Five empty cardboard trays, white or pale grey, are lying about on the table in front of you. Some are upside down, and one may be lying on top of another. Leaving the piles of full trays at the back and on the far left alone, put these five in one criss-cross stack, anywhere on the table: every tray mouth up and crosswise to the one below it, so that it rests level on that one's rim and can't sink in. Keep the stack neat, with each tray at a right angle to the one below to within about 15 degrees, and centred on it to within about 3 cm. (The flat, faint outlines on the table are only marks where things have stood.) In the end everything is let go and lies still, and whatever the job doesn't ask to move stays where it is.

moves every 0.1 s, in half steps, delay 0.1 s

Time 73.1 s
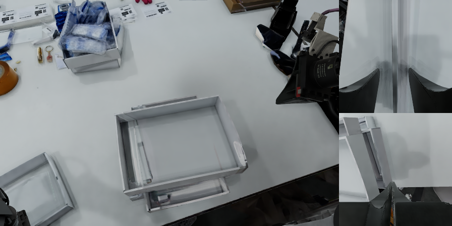C561 R563609320465585540593538502000 L397671246463588472443502582032

L496500507504500501478
L498500506504500501490
L498500506
L498500506
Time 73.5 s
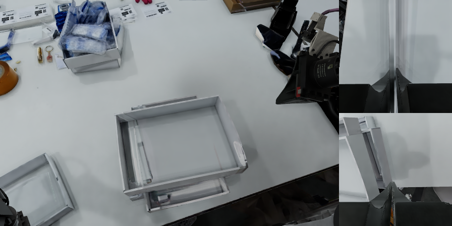C561 R563609320465585540593538502000 L397671246462588472443501582005

L499500504
L499466504
L499432502
L496386507
L486354517508502507496
L476382528513502513496
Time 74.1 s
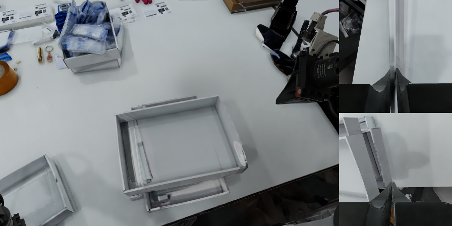C561 R563609320465585540593538502000 L399663243467589468443508582005

L477428526513502513496
L489466515506500506496
L495476509
L492476512505500504496
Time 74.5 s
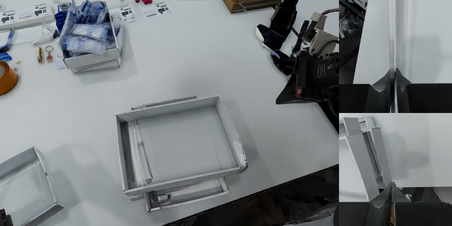C561 R563609320465585540593538502000 L397654245464589471443504582005

L489476513506500506496
L492480512507500504496
L496486507
L498490506
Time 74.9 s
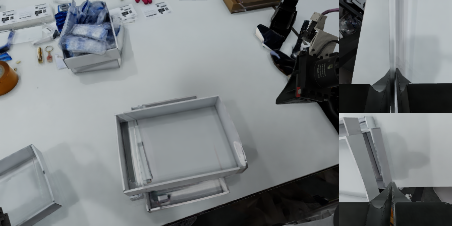C561 R563609320465585540593538502000 L396652246463589472443502582005

L499492502
L501494503
hold
hold
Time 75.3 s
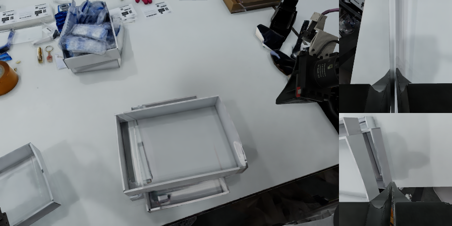C561 R563609320465585540593538502000 L396651247462589473443500582005

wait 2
L500460500499506502496
L500420500497510501496
L494392504501526503496
L491386510503540505496
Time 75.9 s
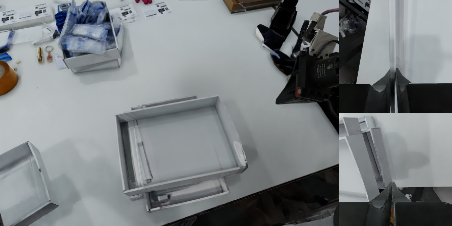C561 R563609320465585540593538502000 L397643246463589474445502584005

L496392505499552502496
L499396502496556499496
L503398503495558496496
L508400507495560496496
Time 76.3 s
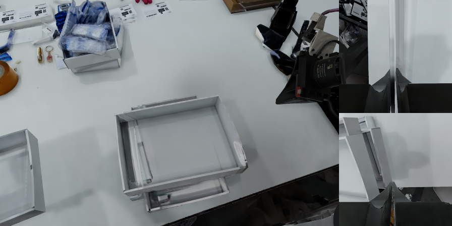C561 R563609320465585540593538502000 L397622247456588485466499594005

L525414519496560501496
L540428532499558504496
L560456543499554504496
L570474548503550505496
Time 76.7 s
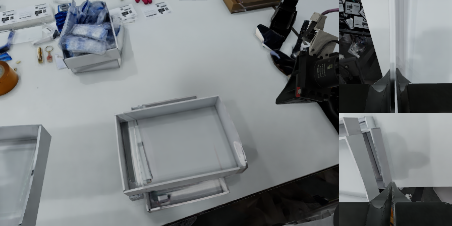C561 R563609320465585540593538502000 L401607250451587498493499600005

L557488538503538503496
L558500536500534500496
L563512540496536499496
L563518540494534498496
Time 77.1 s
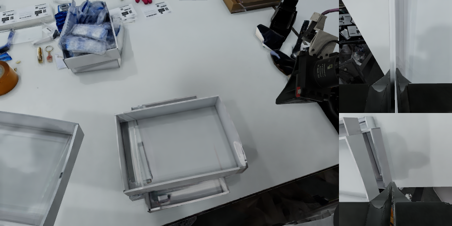C561 R563609320465585540593538502000 L412602257449585513516495599005

L563522538492534498496
L568526537490534497496
L562526535490530497496
L563528533488530498496
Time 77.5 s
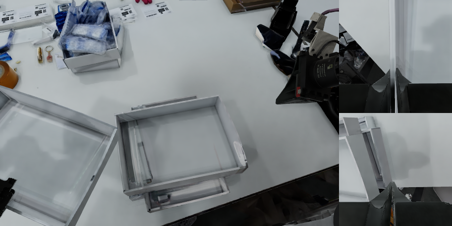C561 R563609320465585540593538502000 L423602264453585524537495593005

L566530536484532497496
L555530533482526496496
L555528539486528498496
L562520548492532499496
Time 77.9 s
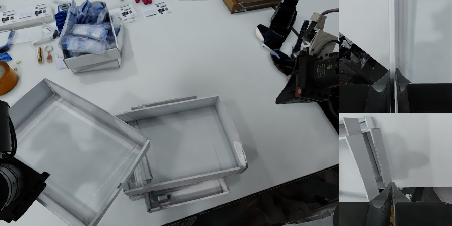C561 R563609320465585540593538502000 L433604268459587527553499585005

L563514546496532501496
L563514550494532500496
L569516554492534499496
L560516549492530499496
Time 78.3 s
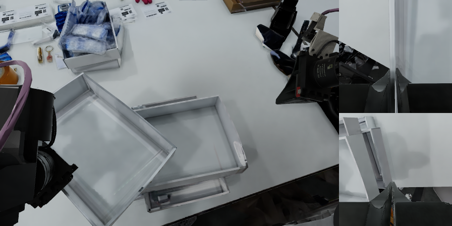C561 R563609320465585540593538502000 L444605274464588532567500574005

L564518548492534499496
L568516550492536499496
L567516547494536500496
L570520550494536500496
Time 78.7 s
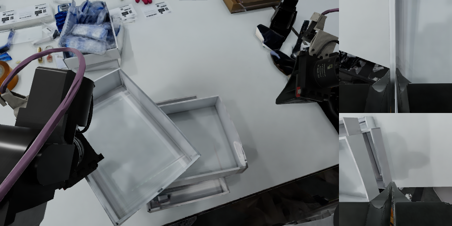C561 R563609320465585540593538502000 L454606280470588536579502562005

L576520552496538501496
L572518551496536501496
L573524547494538500496
L571526546496538501496
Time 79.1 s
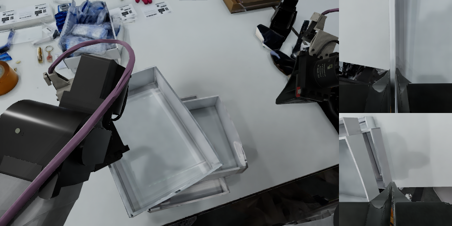C561 R563609320465585540593538502000 L465607287477589540589503546005

L569528546496538501496
L550526533494528500496
L536534524494522500496
L530538523496516501496
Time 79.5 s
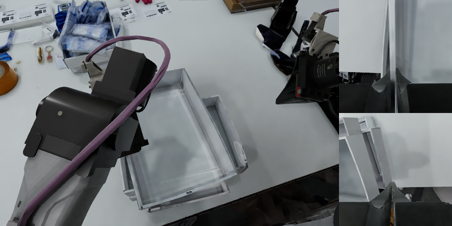C561 R563609320465585540593538502000 L473608292483589543595503532005

L530546518496516501496
L527554509491514503496
L522554505489512503496
L520548504491512503496
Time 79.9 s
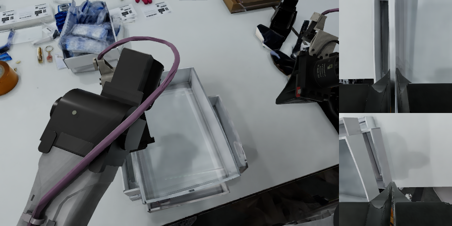C561 R563609320465585540593538502000 L476611295486588546596502527005

L518546504491512501496
L518546502489512503496
L518544502491510501496
L516540503491508501496
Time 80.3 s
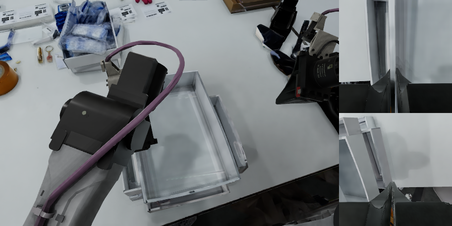C561 R563609320465585540593538502000 L478613296487588546597502523005

L513538500491508501496
L511534499491506501496
L511532499491506501496
L511532499491504501496
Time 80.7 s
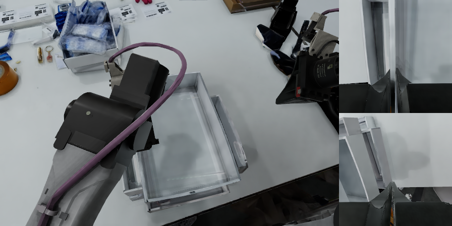C561 R563609320465585540593538502000 L478614296488588546598502522005

L509530499491504501496
L509528499493504502496
L506522500495502503496
L504514501
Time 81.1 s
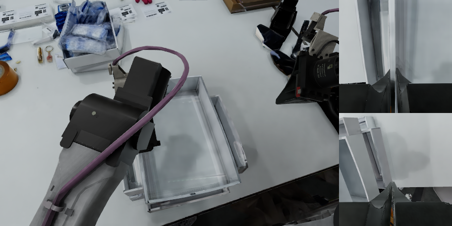C561 R563609320465585540593538502000 L479617296489589544598502520005

L503510499
L500508500
L500508500
L500508500
L500506500
L498506499
L496504499
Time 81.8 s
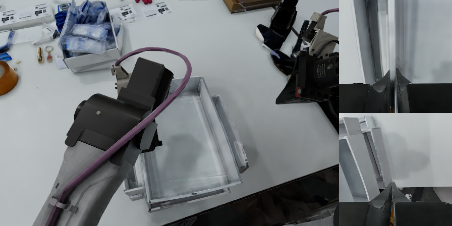C561 R563609320465585540593538502000 L480618296489589544598502520005

L496504499
L496502499
L496502499
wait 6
L498502499497502501526
L498502499497502501526
L499496502503500499519
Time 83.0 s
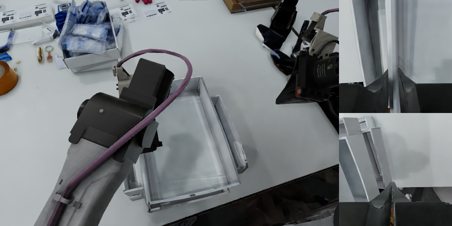C561 R563609320465585540593538502000 L479619296487590541598505519020

L503488503506498494500
L504488501506496494500
L506488502506496494500
L506488502506496494500
L503452503506498494500
L503418503506498494500
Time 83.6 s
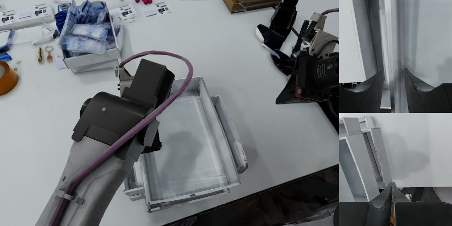C561 R563609320465585540593538502000 L479619295486591540598507518030

L507384511518498489500
L512362521535498482500
L479394518532486485531
L448432523523476489531
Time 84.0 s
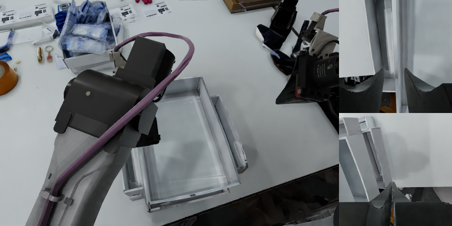C561 R563609320465585540593538502000 L479607296487590542598506517037

L422462521513468492516
L432466522515472492500
L434466516515472492500
L428464514517472493500
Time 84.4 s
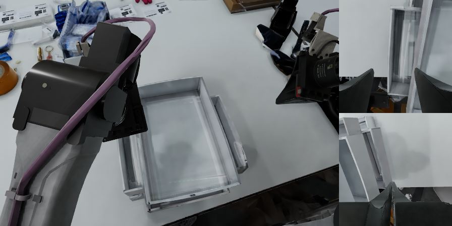C561 R563609320465585540593538502000 L468605298483589542596505529061

L415464514517468493500
L433464512516474495500
L434466508516474495500
L429468506516472495500
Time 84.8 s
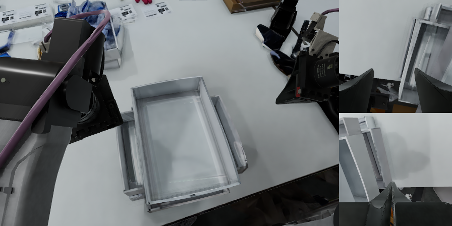C561 R563609320465585540593538502000 L456605299477589539591505542061

L418468505516468495500
L440470503516476497500
L453470503516480497500
L460470501516482497500
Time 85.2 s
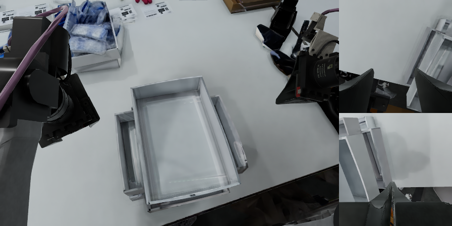C561 R563609320465585540593538502000 L444605299472589536585505553061

L456472500516480497500
L461472502516482497500
L470472503516484497500
L476472503516486497500
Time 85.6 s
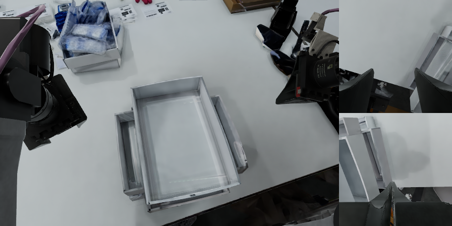C561 R563609320465585540593538502000 L438605298470589534581505559061

L478472503518486497500
L478474503517486499500
L478474503515486499500
L477472499515486499500
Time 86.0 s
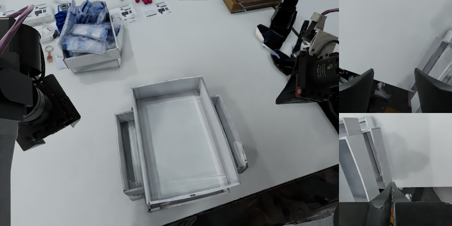C561 R563609320465585540593538502000 L435605298469589534579505561061

L481472500515488499500
L487472502515490499500
L492472504515492499500
L494472504515492499500
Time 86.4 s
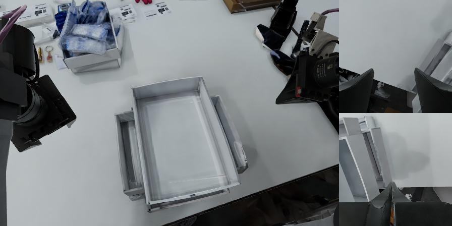C561 R563609320465585540593538502000 L433605298468589533578505563061

L494472504515492499500
L494472504515492499500
L495472503515492499500
L497474501513494498500
L500474500511496499500
L501476498511498499500
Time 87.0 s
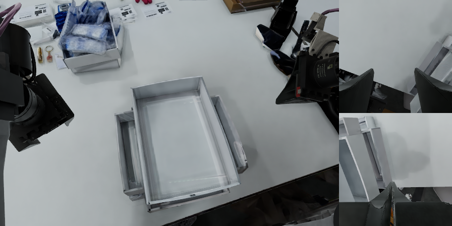C561 R563609320465585540593538502000 L432604298468588534576503565061

L501482496506500500500
L501490496
hold
L503506499
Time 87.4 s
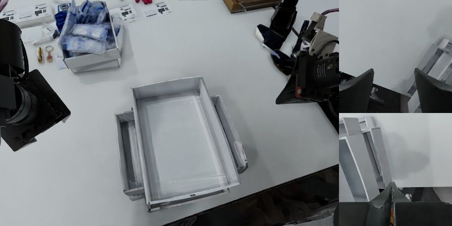C561 R563609320465585540593538502000 L432601298467586538575500566061

L502506501
L502506501
L502506501
L502506501
L502506501
L501506503
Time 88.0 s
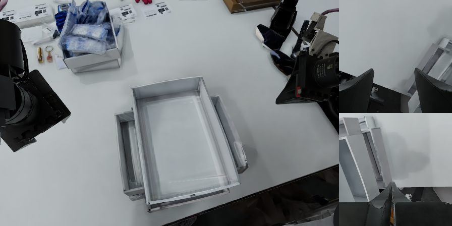C561 R563609320465585540593538502000 L432601298467586538575500566061

L501506503
L501506503
L501506503
L499506502
L499504502
L499504502
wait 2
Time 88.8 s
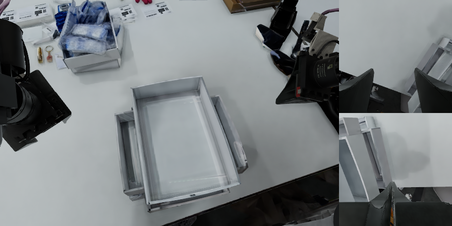C561 R563609320465585540593538502000 L433601298467587537575500566061

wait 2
R500500500500500500540
R500500500500500500540
R500500500500500500540
R500500500500500500522
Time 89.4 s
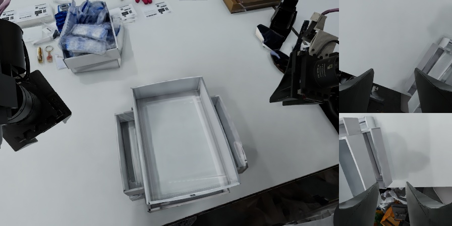C561 R563609320465585540593538502042 L433601298467587537575500566061

R500500500500500500515
hold
hold
hold
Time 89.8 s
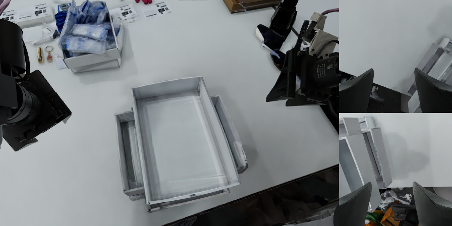C561 R563609320465585540593538502060 L433601298467587537575500566061

hold
hold
hold
hold
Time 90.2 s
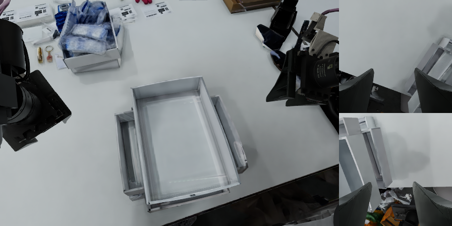C561 R563609320465585540593538502060 L433601298467587537575500566061

hold
hold
hold
hold
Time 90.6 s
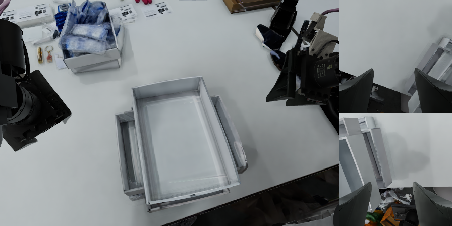C561 R563609320465585540593538502060 L433601298467587537575500566061

hold
hold
hold
hold
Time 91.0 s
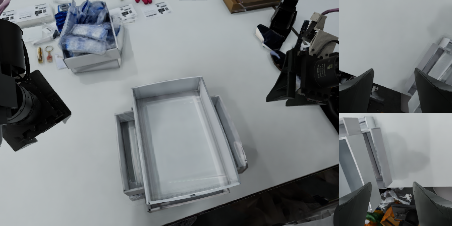C561 R563609320465585540593538502060 L432601298467587537575500566061

done
